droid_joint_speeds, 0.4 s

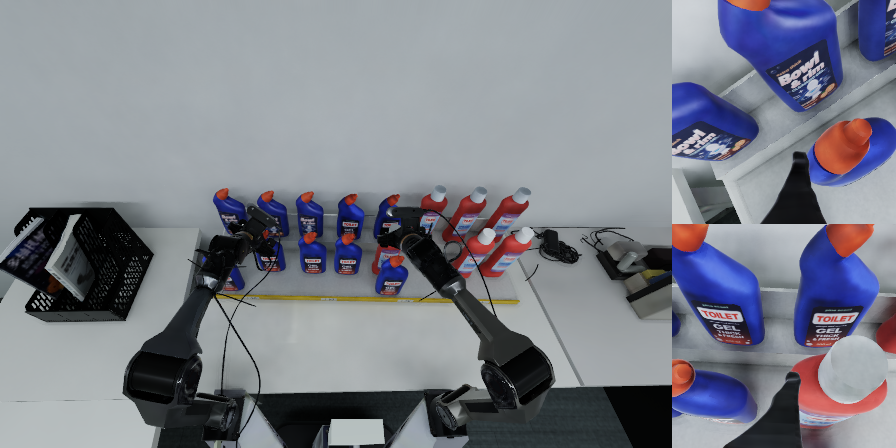R joints 26 86 -76 -28 42 37, 414 -179 286, 74 1 -67, 2 -100 2, 72. L joints -10 88 -74 1 36 27, 425 224 255, 71 -7 -70, -45 -82 -36, 65. Camera -71 30 947, 62 -4 -79, -2 -100 3

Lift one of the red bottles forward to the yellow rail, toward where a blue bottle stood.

[-0.08, 0.17, 0.04, -0.07, -0.25, 0.07, 0.43, 0.00, 0.20, 0.02, -0.03, -0.22, 0.00, 0.52]
